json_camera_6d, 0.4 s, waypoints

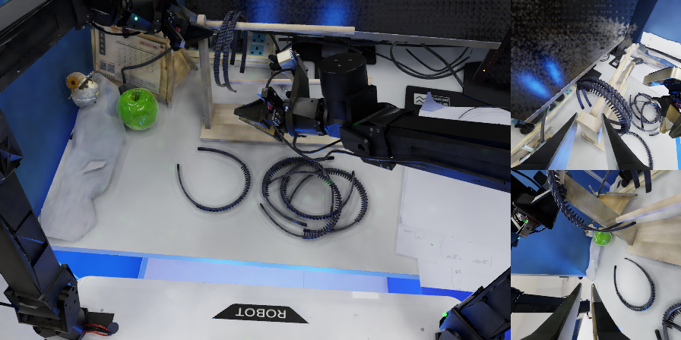R -19 -90 676, -88 -10 46, 42 29 86, 14. L -92 -246 713, 80 -2 60, 44 69 -57, 33. Camera 704, -1 -52 -85
{"right": {"position": [-0.019, -0.090, 0.676], "rotation": [0.216, -0.953, 0.211, 0.420, 0.286, 0.862], "gripper": 0.014}, "left": {"position": [-0.092, -0.246, 0.713], "rotation": [0.398, -0.724, -0.564, 0.445, 0.690, -0.571], "gripper": 0.033}}

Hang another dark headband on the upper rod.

{"right": {"position": [-0.022, -0.073, 0.708], "rotation": [0.617, -0.439, 0.654, 0.341, 0.897, 0.280], "gripper": 0.014}, "left": {"position": [-0.092, -0.246, 0.713], "rotation": [0.397, -0.724, -0.564, 0.445, 0.689, -0.572], "gripper": 0.024}}
